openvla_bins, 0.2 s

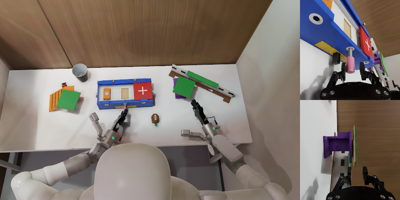R 235 18 1253, -40 -83 39, 1 -43 -90, 24. L -138 68 1246, 36 -70 62, 53 -39 -75, 29. Camera 1228, 1 -43 -90

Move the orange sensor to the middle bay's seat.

128 128 128 128 128 128 85 115 119 114 131 100 137 194
